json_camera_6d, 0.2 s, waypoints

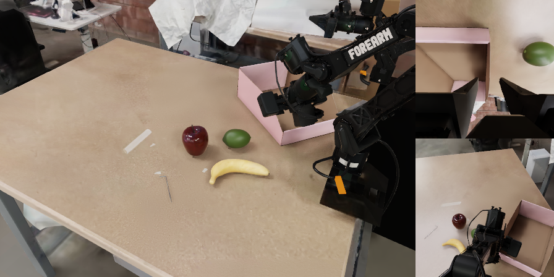R 207 -87 910, -22 27 94, -93 23 -28, 38. Camera 617, 2 -78 -63
{"arm": {"position": [0.207, -0.087, 0.910], "rotation": [0.291, 0.936, -0.198, -0.931, 0.229, -0.285], "gripper": 0.038}}

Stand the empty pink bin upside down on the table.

{"arm": {"position": [0.198, -0.079, 0.944], "rotation": [0.292, 0.936, -0.195, -0.932, 0.232, -0.279], "gripper": 0.039}}
